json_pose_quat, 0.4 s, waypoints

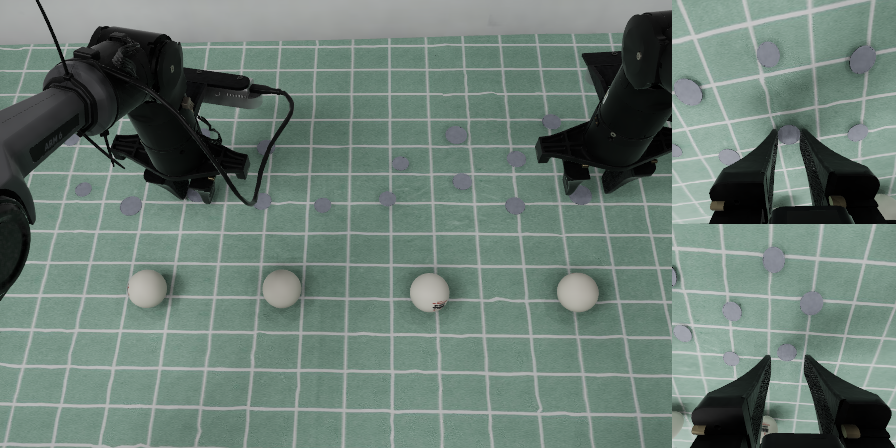R 407 -260 35, 4 0 -100, 5 -100 0, 38. L 417 177 14, 3 0 -100, -19 -98 -1, 24. Camera 10 -13 689, 47 4 -88, 0 -100 -4
{"right": {"position": [0.407, -0.260, 0.035], "rotation": [0.001, -1.000, -0.023, -0.019], "gripper": 0.038}, "left": {"position": [0.417, 0.177, 0.014], "rotation": [0.002, -0.995, 0.098, -0.015], "gripper": 0.024}}

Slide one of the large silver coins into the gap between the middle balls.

{"right": {"position": [0.406, -0.259, 0.013], "rotation": [0.002, -0.999, -0.021, -0.026]}, "left": {"position": [0.416, 0.179, 0.011], "rotation": [0.003, -0.995, 0.100, -0.015], "gripper": 0.019}}
